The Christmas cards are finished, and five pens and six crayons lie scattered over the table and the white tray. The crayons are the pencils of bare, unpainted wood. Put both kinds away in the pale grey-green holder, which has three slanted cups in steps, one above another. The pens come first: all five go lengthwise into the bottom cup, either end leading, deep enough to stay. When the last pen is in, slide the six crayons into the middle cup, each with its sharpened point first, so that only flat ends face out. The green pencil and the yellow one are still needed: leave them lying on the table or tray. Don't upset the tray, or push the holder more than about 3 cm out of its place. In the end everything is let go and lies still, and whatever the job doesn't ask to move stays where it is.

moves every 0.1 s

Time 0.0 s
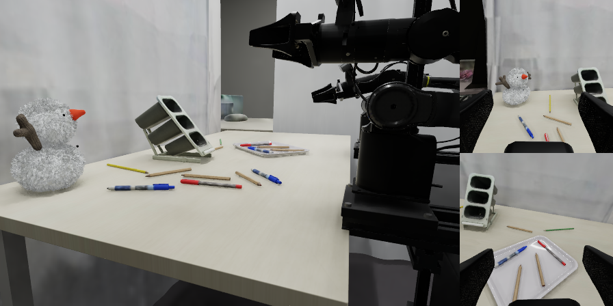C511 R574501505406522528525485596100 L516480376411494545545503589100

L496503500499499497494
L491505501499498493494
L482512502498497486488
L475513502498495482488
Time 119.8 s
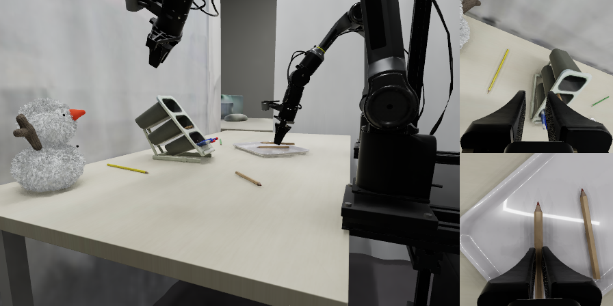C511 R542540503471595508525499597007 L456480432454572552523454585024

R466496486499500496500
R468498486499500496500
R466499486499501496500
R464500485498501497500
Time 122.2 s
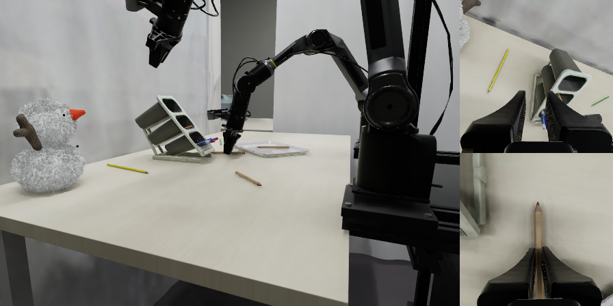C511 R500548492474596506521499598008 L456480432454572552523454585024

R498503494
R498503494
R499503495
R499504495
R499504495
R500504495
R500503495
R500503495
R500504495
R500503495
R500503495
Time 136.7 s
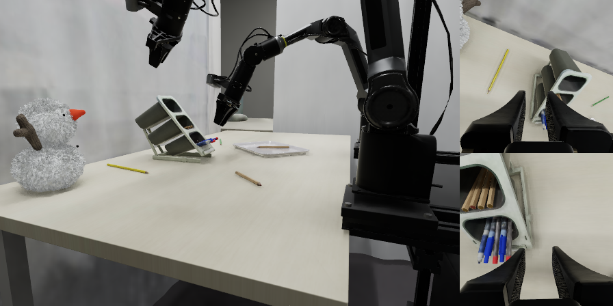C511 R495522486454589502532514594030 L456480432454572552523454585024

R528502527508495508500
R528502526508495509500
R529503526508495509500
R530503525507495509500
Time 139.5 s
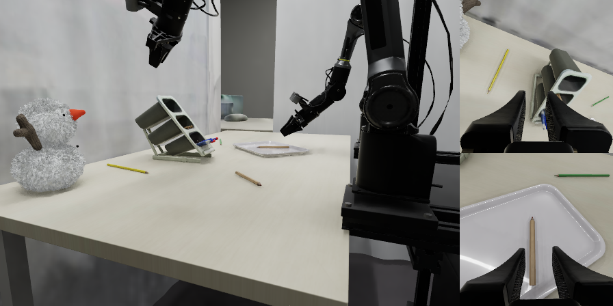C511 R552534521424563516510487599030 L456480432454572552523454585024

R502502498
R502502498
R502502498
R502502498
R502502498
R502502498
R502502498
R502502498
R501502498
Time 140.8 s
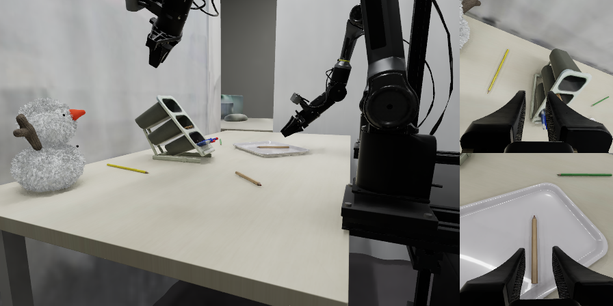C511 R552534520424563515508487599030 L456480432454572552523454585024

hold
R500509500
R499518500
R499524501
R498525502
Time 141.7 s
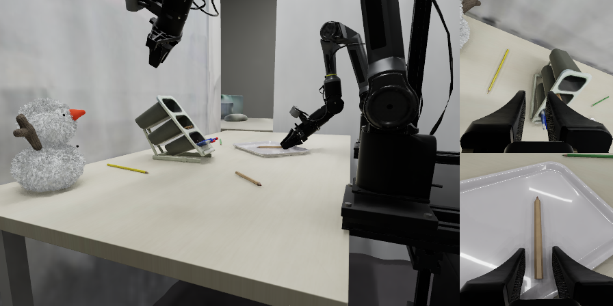C511 R552547520424563514508488599030 L456480432454572552523454585024

R498504501501501501494
R498501501501501501494
R499501501500500500488
R499501500500500500488
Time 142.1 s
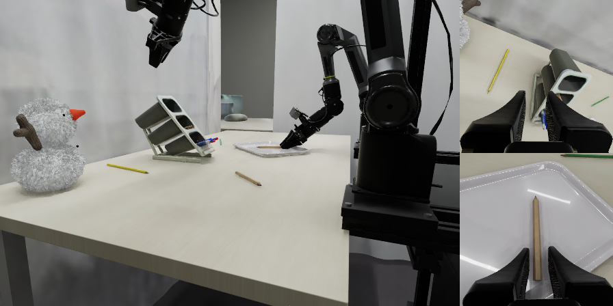C511 R552547521423562515510487599019 L456480432454572552523454585024

R499501500500500499488
R499500500500500500491
R499500501500500500493
R500500500500500499495
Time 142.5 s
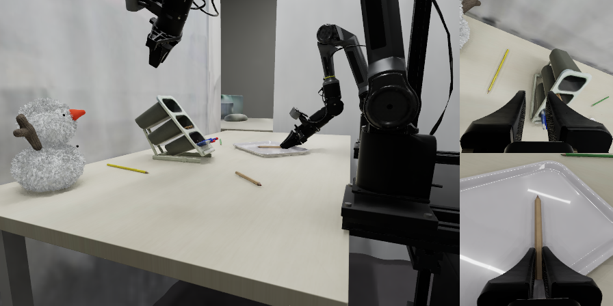C511 R552547520423562515510487599008 L456480432454572552523454585024

R499500500500500500495
R500500500500500500495
R496491498499500499504
R493482495
R484478487495500498500
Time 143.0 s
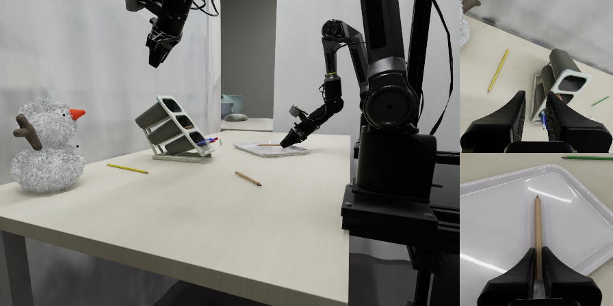C511 R551545519424563514509488599008 L456480432454572552523454585024

R476478481493501497500
R469478478491502496500
R469477478491504496500
R470477477491506496500
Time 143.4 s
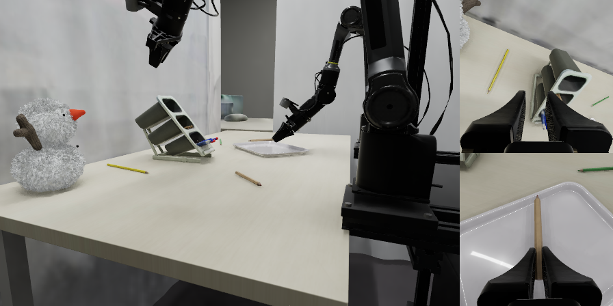C511 R542538512427567509508496600008 L456480432454572552523454585024

R471477476491506496500
R467472471490507495500
R462466466489508494500
R461461463488508492500
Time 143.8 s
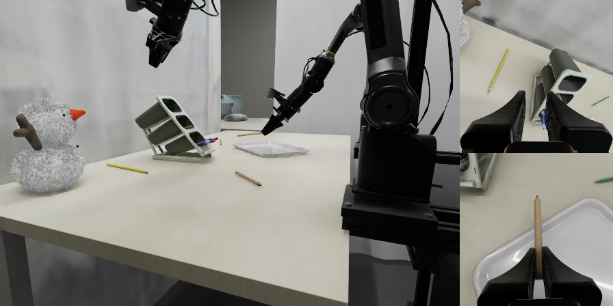C511 R530531503431572507514504599008 L456480432454572552523454585024

R462460461487508491500
R464459460487508489500
R465459459487507488500
R465462458486507487500
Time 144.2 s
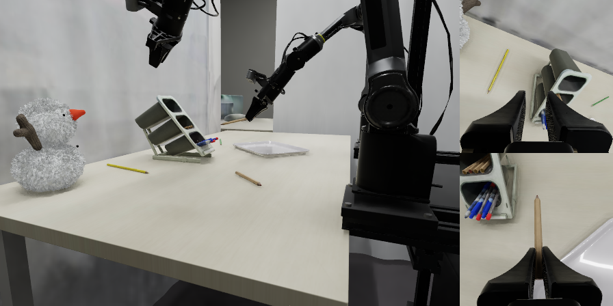C511 R516517491439579502522515596008 L456480432454572552523454585024

R467465456486506486500
R472471459487506488500
R477476465488505489500
R483481471490504491500
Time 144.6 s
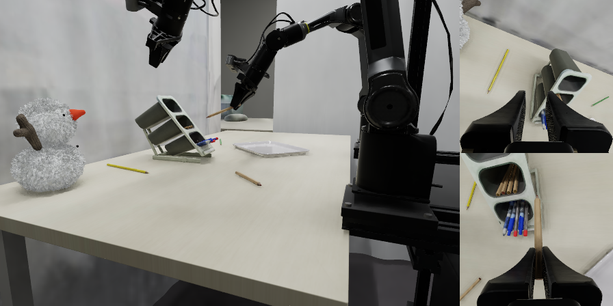C511 R504508480448585494530525592008 L456480432454572552523454585024

R488485477492503493500
R489489481494503494500
R489491484495503495500
R490493487495502496500
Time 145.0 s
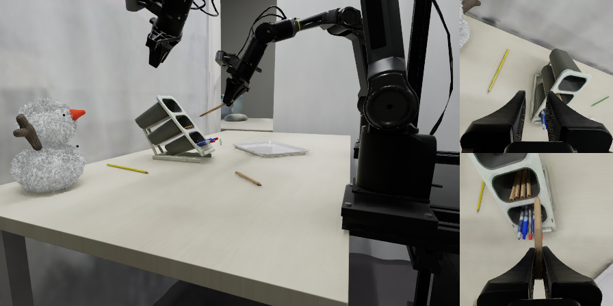C511 R499506475452587491534528590008 L456480432454572552523454585024

R492494488496501497500
R494494489497501497500
R495494490497501498500
R495493490497501498500
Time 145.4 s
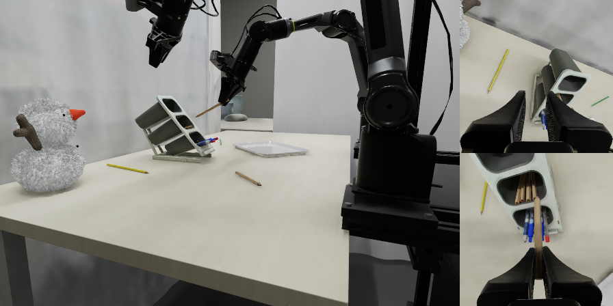C511 R496505473454588489536530589008 L456480432454572552523454585024

R495493491497501498500
R496493491497501498500
R499494492498501498500
R501495493
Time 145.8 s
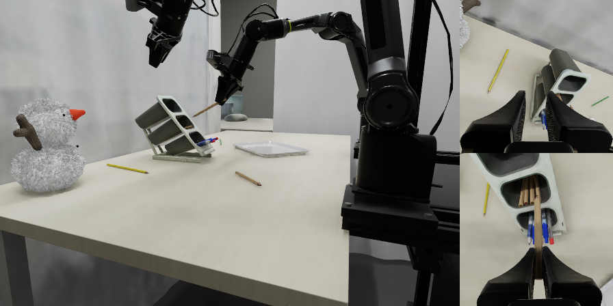C511 R494505472455589488537530588008 L456480432454572552523454585024

R502495494
R502495495
R502495496
R502495497
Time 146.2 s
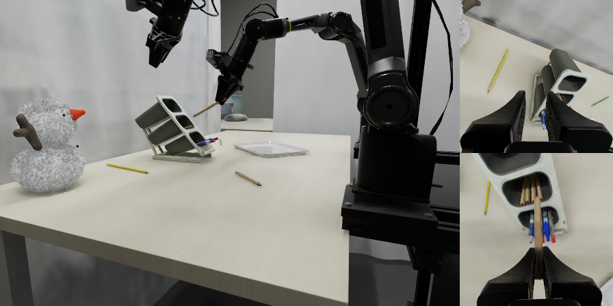C511 R494505471456589488537531588008 L456480432454572552523454585024

R502497498
R501497498
R501497498
R501497498
R501497499
R501497499
R501497499
R501497499
R501497499
R501497499
R494503499
R487509500
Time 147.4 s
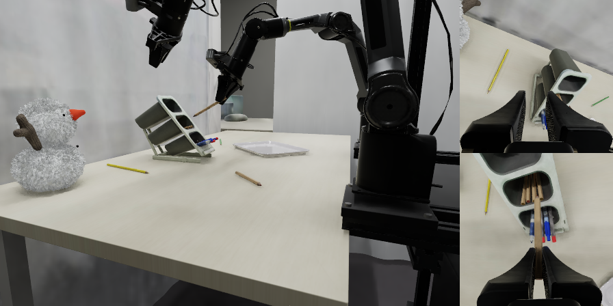C511 R494504471456589488537531587008 L456480432454572552523454585024

R475516503
R468522507
R475517507
R478516509
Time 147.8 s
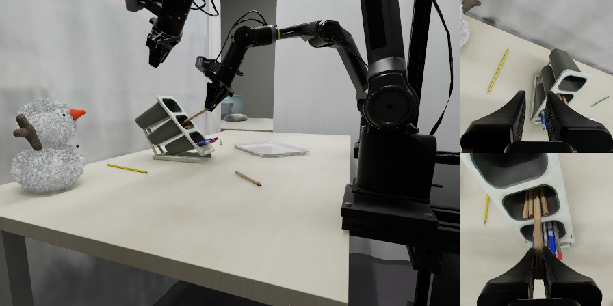C511 R485510471456589487538532587008 L456480432454572552523454585024

R479514508
R478513508
R482513507
R485511507
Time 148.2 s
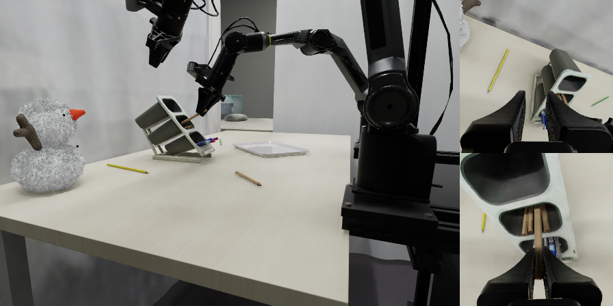C511 R479514473456589487538532587008 L456480432454572552523454585024

R488509506
R489507506
R491506506
R491506505
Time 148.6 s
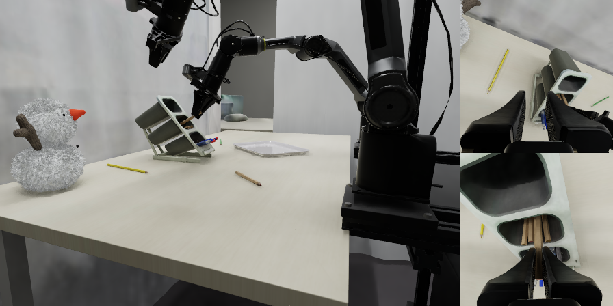C511 R475515474456589487538532587008 L456480432454572552523454585024

R492507505
R492507506
R494506505
R497504505500499500517
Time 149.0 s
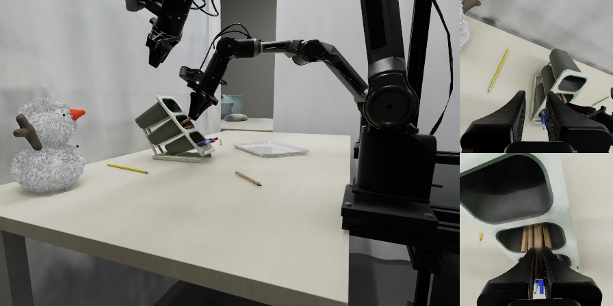C511 R473517474456589487538532587010 L456480432454572552523454585024

R499503504500499500517
R499502504500499500511
R499502504
R499502504
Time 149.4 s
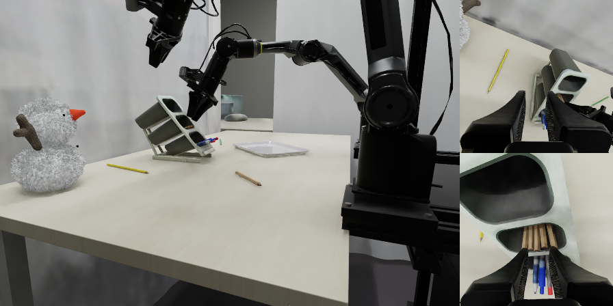C511 R473517474456589486537532587023 L456480432454572552523454585024

R499502505
R499502504
R499503504
R499503504
R499503504
R499502504
R499503504
R499503504
R499503504
R499503504
R499503504
R499503504
R499503504
R500502504
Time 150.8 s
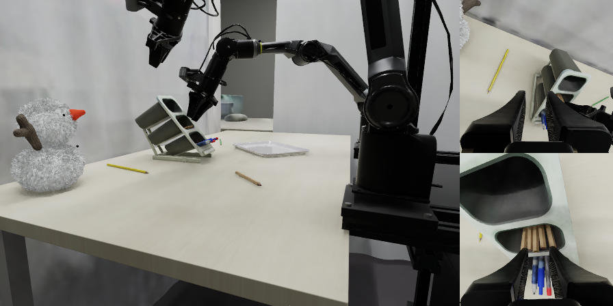C511 R473517474456589486537532587023 L456480432454572552523454585024

R500502503
R500502502
R500502502
R500502503
R500502503
R500502502
R500502502
R500502502
R500501502
R500502502
R504497500501497501500
R508493497501494502500
R511491491500487503500
R511487485500481506500
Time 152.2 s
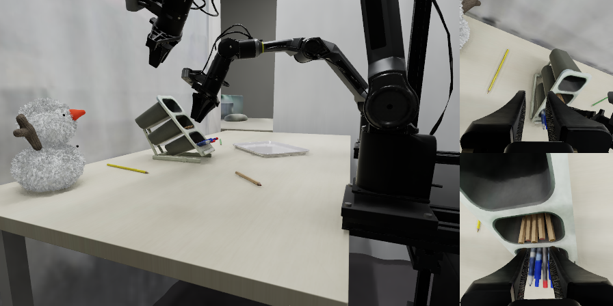C511 R477517473458589483529531590023 L456480432454572552523454585024

R510489481500478508512
R510492481500478508512
R509494480500478509506
R509495480500478509500
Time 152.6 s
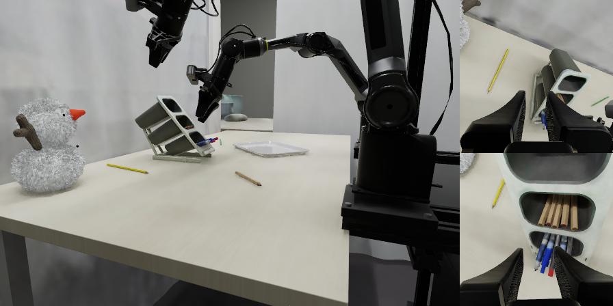C511 R481517467459586471505533594034 L456480432454572552523454585024

R509495479500478510500
R509496479499478510500
R510497478499478511500
R511498476499478511500
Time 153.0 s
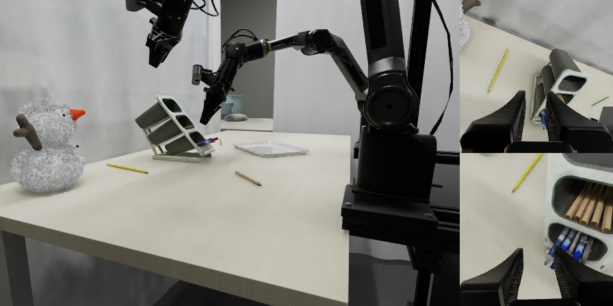C511 R484518460460582460479534592034 L456480432454572552523454585024

R512499475499478511500
R513500474499478511500
R515501472499478511500
R516502471499478511500
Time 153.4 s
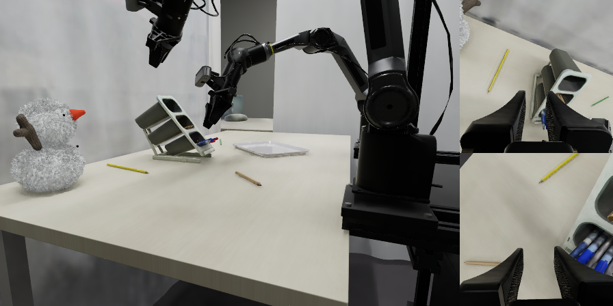C511 R489520453464578449454532583034 L456480432454572552523454585024

R516503470499478511500
R516504471499478510500
R515504472499478510500
R516507472499478509500
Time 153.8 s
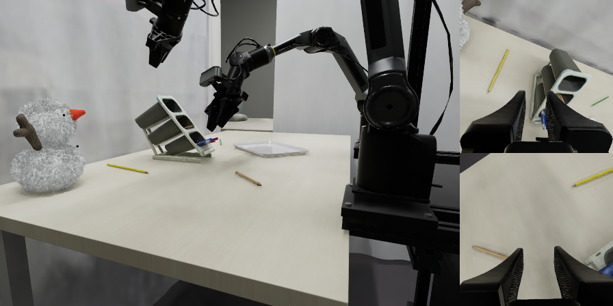C511 R493521444468573440432526569034 L456480432454572552523454585024

R518511473499477508500
R520514473499476506500
R520515474498477506500
R519513476498477507500
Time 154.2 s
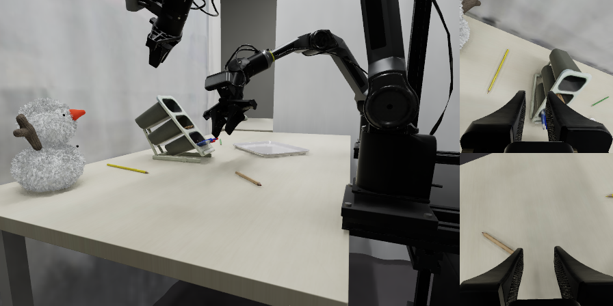C511 R498525436477571433415520550034 L456480432454572552523454585024

R517510477498477508500
R516509477498477509500
R516509478497477509500
R517510479497478508500
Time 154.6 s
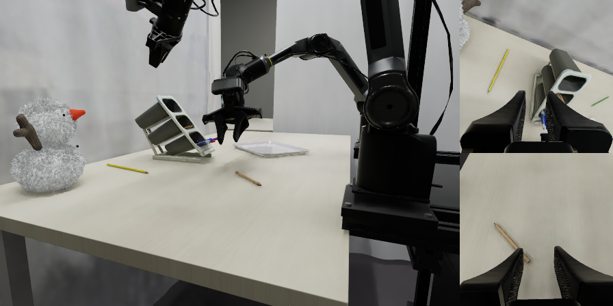C511 R502529430487568427404511527034 L456480432454572552523454585024

R516510481497479508500
R514509484497481507500
R512508486497484506500
R510507489497488504500
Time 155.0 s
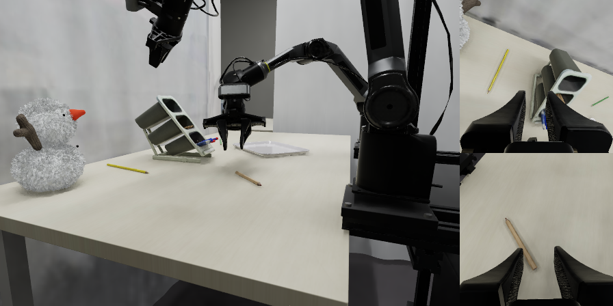C511 R505532426496565424400504508034 L456480432454572552523454585024

R509507491498490503500
R508507492498492502500
R508507492498492502500
R508507492498492502500
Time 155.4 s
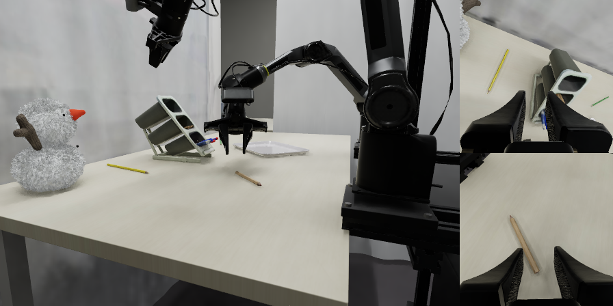C511 R506534424500565424400500500034 L456480432454572552523454585024

R507505493498494502500
R506502495498496501500
R505501496
R504501497
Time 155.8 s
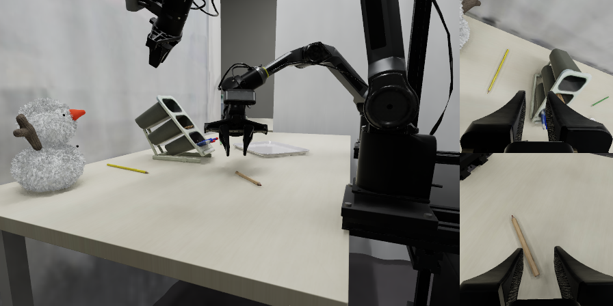C511 R507535424501564423400497497034 L456480432454572552523454585024

R505501497
R505502498
R505502498
R505502498
R505501498
R505502498
R504502498
R504501498
R504501498
R504501498
R504511498
R504521498
R503529499
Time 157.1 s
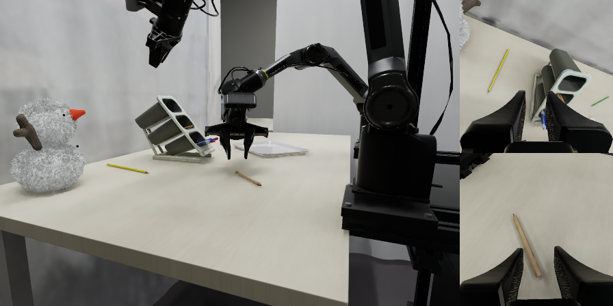C511 R508538423502563422400498496034 L456480432454572552523454585024

R501533499
R500528500
R499523500
R499517500
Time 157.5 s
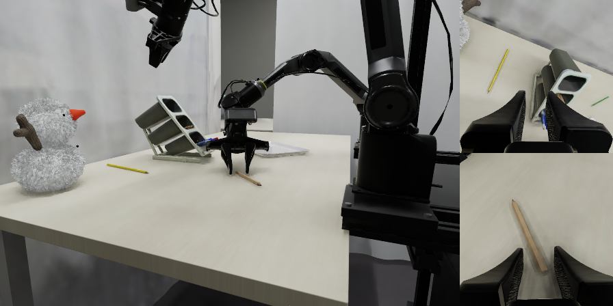C511 R508547423503563422400499495034 L456480432454572552523454585024

R499513499
R499508500501500500494
R499505500501500500494
R499503500501501500488
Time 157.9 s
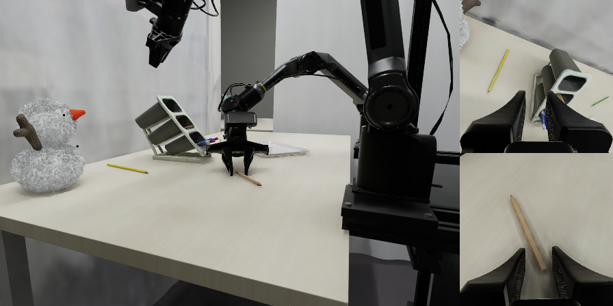C511 R508548423503563422400499495028 L456480432454572552523454585024

R499503500501500500488
R499503500501500500488
R499503500501500500489
R499503500501500500491
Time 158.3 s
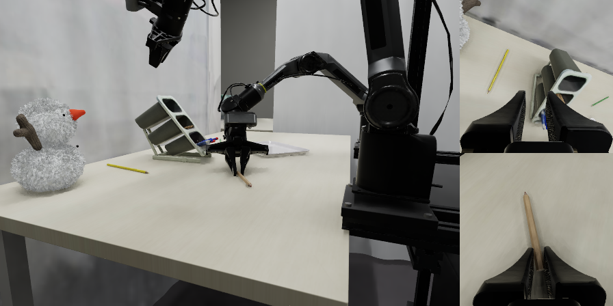C511 R508548423503563422400499495010 L456480432454572552523454585024

R500503500501500500493
R500503500501500500495
R500503501501500500495
R500503501501500500495
R500503501501500500504
R500493501501502499500
R499482502501503499500
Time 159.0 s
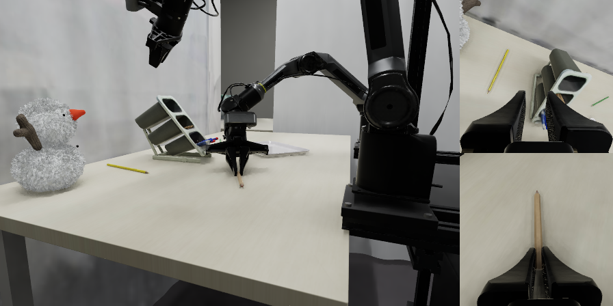C511 R508548423503563422400500496008 L456480432454572552523454585024

R497474506503509495500
R494467509504515493500
R492467512505520491500
R491471515505522491500
